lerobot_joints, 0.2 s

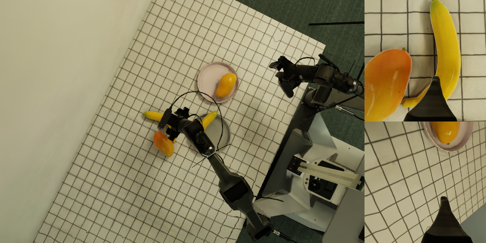R joints -2 49 -39 2 49 -75, 228 -290 190, 56 -2 -83, 80 -25 55, 46. L joints -32 131 -120 13 60 -33, 505 64 92, 41 -2 -91, -3 -100 1, 63. Camera 433 118 1435, 3 -5 -100, -90 -44 0
{"right_j1.pos": -1.5, "right_j2.pos": 48.6, "right_j3.pos": -39.2, "right_j4.pos": 2.2, "right_j5.pos": 48.9, "right_j6.pos": -75.1, "right_grip.pos": 46, "left_j1.pos": -32.3, "left_j2.pos": 131.1, "left_j3.pos": -119.7, "left_j4.pos": 13.1, "left_j5.pos": 60.0, "left_j6.pos": -32.9, "left_grip.pos": 62}

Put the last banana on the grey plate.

{"right_j1.pos": -1.5, "right_j2.pos": 48.6, "right_j3.pos": -39.2, "right_j4.pos": 2.2, "right_j5.pos": 48.9, "right_j6.pos": -75.1, "right_grip.pos": 46, "left_j1.pos": -32.0, "left_j2.pos": 131.4, "left_j3.pos": -119.2, "left_j4.pos": 13.2, "left_j5.pos": 59.9, "left_j6.pos": -32.8, "left_grip.pos": 62}
